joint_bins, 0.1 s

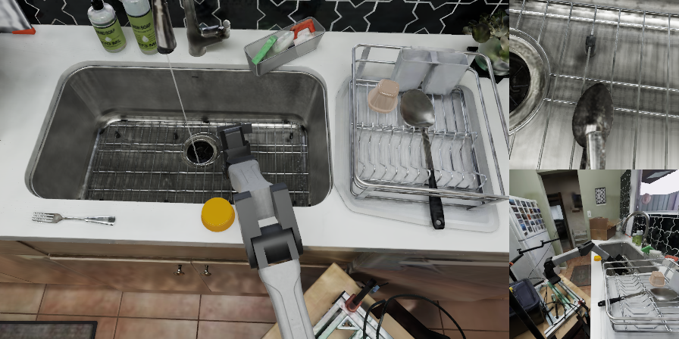R joints -28 170 125 -8 5 7, 529 -294 54, 48 -36 -80, -60 -80 0, 19. Camera 150 0 1001, 33 -31 -89, -69 -73 0

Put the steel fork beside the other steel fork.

128 128 128 128 128 128 69
